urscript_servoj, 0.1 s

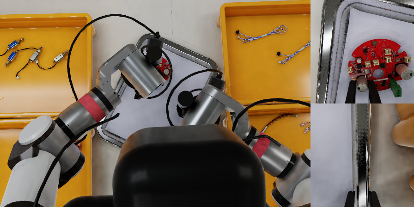R joints -38 -26 41 -102 -20 91 -8, 283 -122 29, 12 -7 -99, -47 -88 0, 19. L joints -61 18 -45 -66 30 75 55, 400 26 33, 34 -9 -94, -26 -96 0, 15. Camera 141 9 1105, 16 -1 -99, -4 -100 0
servoj([-0.6556, -0.4583, 0.7173, -1.7834, -0.3482, 1.5836, -0.1423]) # right
rq_move(143) # right
servoj([-1.0689, 0.3182, -0.7912, -1.1485, 0.5163, 1.3175, 0.9594]) # left
rq_move(163) # left

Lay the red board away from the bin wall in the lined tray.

rq_move(255) # right
servoj([-1.0665, 0.3193, -0.7918, -1.1540, 0.5151, 1.3195, 0.9573]) # left
rq_move(76) # left
